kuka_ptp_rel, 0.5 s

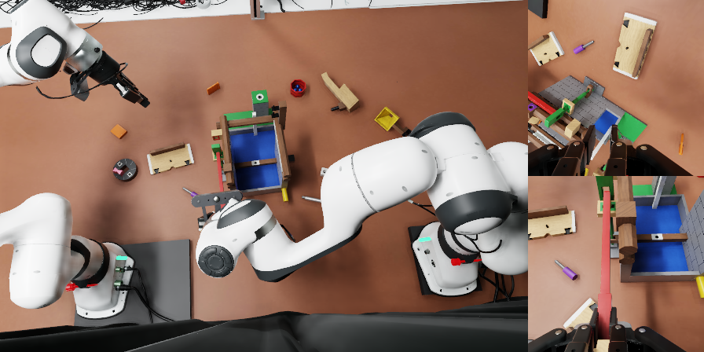R joints 74 29 19 -99 -48 120 115, 106 136 175, 51 5 -86, 7 -100 -1, 15. L joints -90 -41 74 -134 6 119 -144, 427 350 272, -20 -50 -84, 82 39 -42, 21. Camera -165 28 1171, 35 -1 -94, -6 -100 -1

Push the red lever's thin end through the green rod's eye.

R: PTP_REL {A1 0.14, A2 -0.02, A3 -0.16, A4 -0.03, A5 0.07, A6 0.05, A7 -0.03}
R: GRIP(0.0)
L: GRIP(20.8)
